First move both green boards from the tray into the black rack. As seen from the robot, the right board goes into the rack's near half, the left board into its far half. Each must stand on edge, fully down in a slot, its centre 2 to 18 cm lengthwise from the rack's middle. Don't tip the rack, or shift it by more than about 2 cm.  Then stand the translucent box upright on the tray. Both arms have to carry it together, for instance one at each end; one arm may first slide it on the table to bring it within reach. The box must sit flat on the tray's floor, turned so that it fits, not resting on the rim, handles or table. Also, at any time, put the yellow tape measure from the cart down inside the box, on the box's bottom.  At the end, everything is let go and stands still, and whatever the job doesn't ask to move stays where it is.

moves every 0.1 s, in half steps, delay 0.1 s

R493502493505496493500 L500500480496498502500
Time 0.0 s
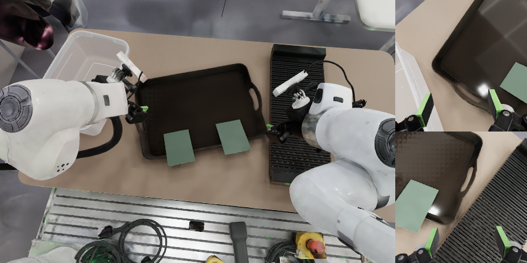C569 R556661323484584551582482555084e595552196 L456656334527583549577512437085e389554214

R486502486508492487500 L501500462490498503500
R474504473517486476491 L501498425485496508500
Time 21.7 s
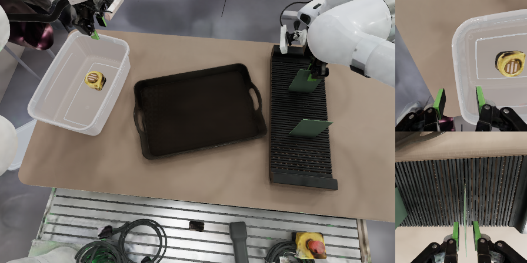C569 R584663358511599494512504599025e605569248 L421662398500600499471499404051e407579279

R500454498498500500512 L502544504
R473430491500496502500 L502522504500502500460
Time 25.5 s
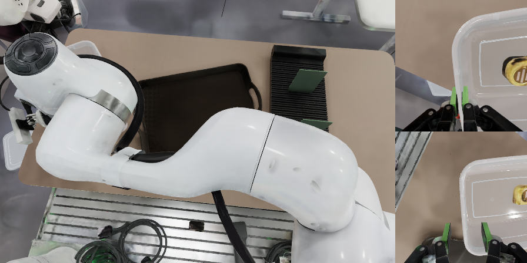C569 R427655312480598508456484589048e547594250 L389669384500600500546500411010e399569269

R497552504502496500500
R493556507
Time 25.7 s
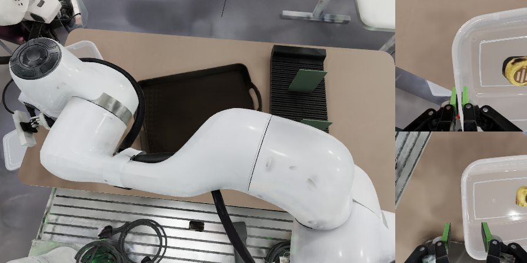C569 R427659312481598508456484588048e547595251 L389669384500600500546500411010e399569269

R491548505
R491538505
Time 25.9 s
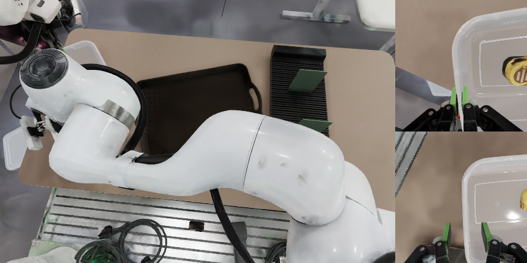C569 R427665312481598508455484588048e546597252 L389669384500600500546500411010e399569269

R494518503500500502460
R498504500500500502460
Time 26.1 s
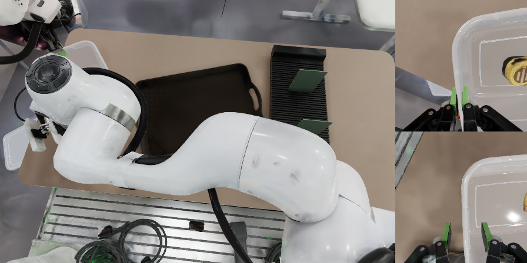C569 R426668313481598508455484588047e546599252 L389669384500600500546500411010e399569269

R502496502500500500460
R502498500500500500463
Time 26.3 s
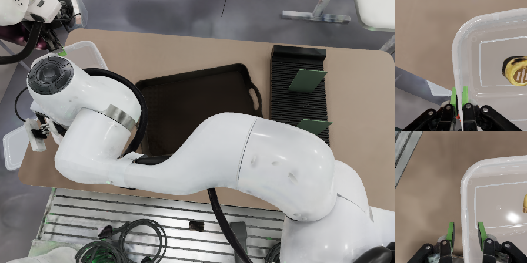C569 R426668313480598509455483588032e545599252 L389669384500600500546500411010e399569269

R502498498500500500473
R500498498500500500481
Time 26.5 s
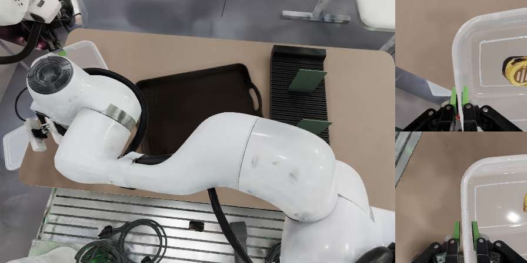C569 R426668313480598508455483588014e546599252 L389669385500600500546500411010e399569269

R500478500500500500490 L502480498
R500456500500500500491 L502460498
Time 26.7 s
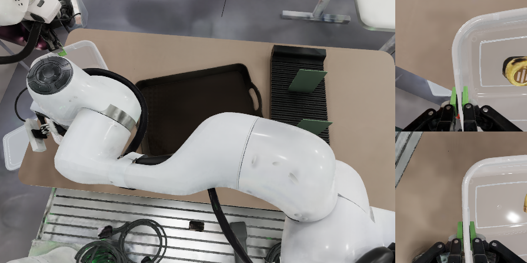C569 R426668313480598508455483588009e546599252 L389669385500600500546500411010e399569269

R510422501500498500491 L503424494498496500490
R518402500500494502491 L505402489498494500490
